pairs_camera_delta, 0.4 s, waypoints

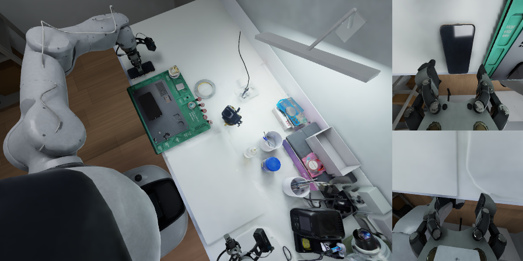R 136 446 714, -7 16 99, 45 89 -11, 90. L -308 -346 996, 0 28 96, 45 86 -25, 87. Camera 911, 0 -28 -96

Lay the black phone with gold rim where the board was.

R: position x=+1 y=+0 z=+0 rotation rx=+0.1 ry=+0.1 rz=+0.1 grip=+1 | L: position x=+1 y=+3 z=+11 grip=+1
